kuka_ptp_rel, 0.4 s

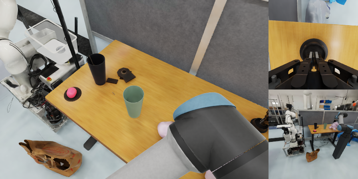R joints -209 -31 50 -109 -90 59, 793 -291 45, 0 0 -100, -100 -3 0, 4. Camera 164 -8 760, 49 35 -80, 57 -82 -1

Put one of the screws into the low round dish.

PTP_REL {A1 -0.04, A2 0.33, A3 0.57, A4 -0.93, A5 0.00, A6 -0.04}
GRIP(0.4)
